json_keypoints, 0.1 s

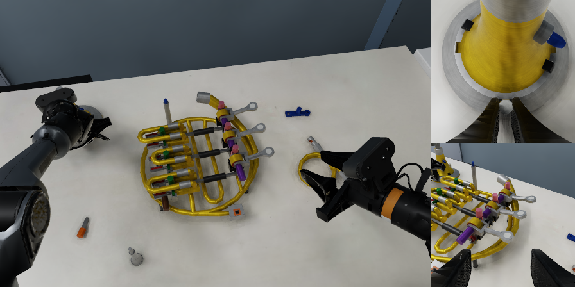R 267 -192 198, 77 48 -42, 53 -85 0, 49. L 532 278 27, 49 12 -86, 27 -96 2, 11. Camera -5 37 736, 54 -9 -83, -17 -99 0
{"right": {"points": [174.8, -250.0, 248.4, 248.9, -162.8, 198.4, 285.7, -221.6, 198.5]}, "left": {"points": [473.3, 263.7, 130.5, 536.0, 263.1, 27.1, 527.8, 292.8, 26.5]}}

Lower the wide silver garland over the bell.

{"right": {"points": [174.8, -250.0, 248.5, 248.7, -162.4, 198.6, 285.9, -221.8, 198.6]}, "left": {"points": [477.4, 250.2, 131.0, 536.7, 263.3, 27.0, 529.0, 281.7, 26.8]}}
